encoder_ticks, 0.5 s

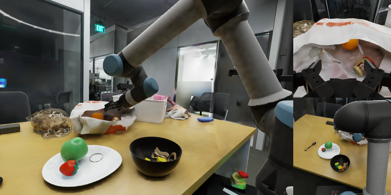R joints -344 -119 -96 185 -79 -169, 706 10 118, 86 4 -50, 1 -100 -7, 85. Camera 89 485 281, 62 -77 -11, -77 -63 6
-1869,696,950,4149,1152,127,85

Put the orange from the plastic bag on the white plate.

-1915,583,1058,4203,1129,97,85
